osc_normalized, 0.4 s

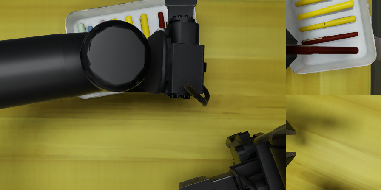R 204 -163 112, 0 0 -100, 94 35 0, 31. L 357 -53 85, 1 -6 -100, -2 -100 6, 17. Camera 300 2 698, 2 2 -100, 0 -100 -2

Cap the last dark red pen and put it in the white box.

[0.000, 0.000, 0.000, 0.000, 0.000, 0.000, 0.40, 0.058, -0.050, 0.006, 0.048, -0.005, 0.128, 1.00]
